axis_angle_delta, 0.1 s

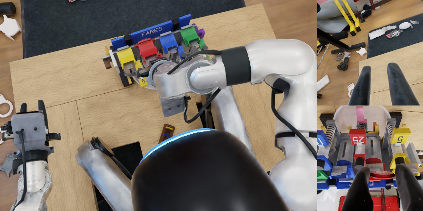R 321 -38 398, 51 2 -86, 4 100 5, 29. L 329 244 425, 96 -10 -26, -20 -90 -39, 20. Camera 118 34 942, 21 -9 -97, -38 -92 0

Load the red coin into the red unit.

right position: 1.2 -0.6 0.5; rotation: -0.47 -0.89 -0.01 4.3; gripper: 0.0
left position: 0.0 0.0 0.0; rotation: -0.85 0.41 -0.33 0.1; gripper: 2.1
